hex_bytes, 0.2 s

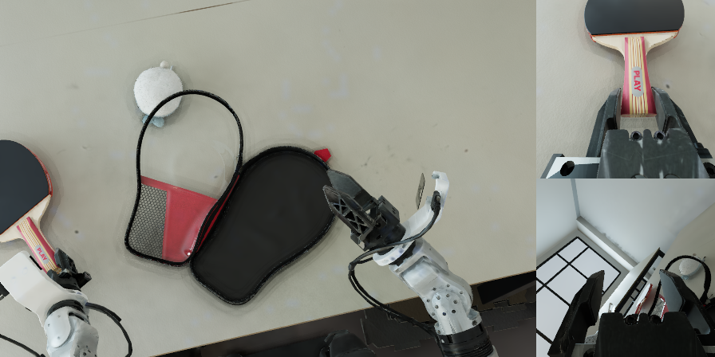R 83 737 268, -72 -34 60, 15 77 62, 61. L -336 921 209, -45 52 73, 76 -21 61, 34. Camera 949, 0 94 35, 100 0 0

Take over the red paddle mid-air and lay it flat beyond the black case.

8008008008008008004417C67E981386A7F391BFFF
